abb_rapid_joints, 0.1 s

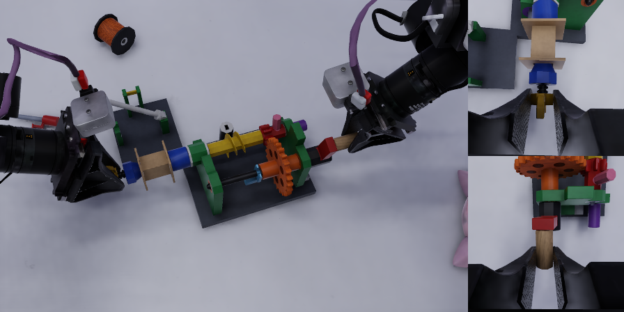R joints 5 112 94 -80 -40 -106, 339 -189 129, -17 63 -76, 95 30 4, 18. L joints -8 90 47 -17 53 43, 300 146 88, 20 -83 -52, -93 -32 16, 24. Camera 3 12 706, 47 -5 -88, -1 -100 5
T_ROB_R: MoveAbsJ [5.2,112.2,93.6,-79.7,-40.0,-106.1], vmax, fine, tool0;
T_ROB_R: g_MoveTo 17.5;
T_ROB_L: MoveAbsJ [-7.6,90.3,47.4,-16.8,53.0,42.9], vmax, fine, tool0;
T_ROB_L: g_MoveTo 23.8;

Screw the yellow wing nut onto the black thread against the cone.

T_ROB_R: MoveAbsJ [5.1,112.0,90.4,-83.4,-37.5,-106.3], vmax, fine, tool0;
T_ROB_R: g_MoveTo 0.0;
T_ROB_L: MoveAbsJ [-7.5,90.3,47.4,-16.8,53.1,42.9], vmax, fine, tool0;
T_ROB_L: g_MoveTo 0.0;
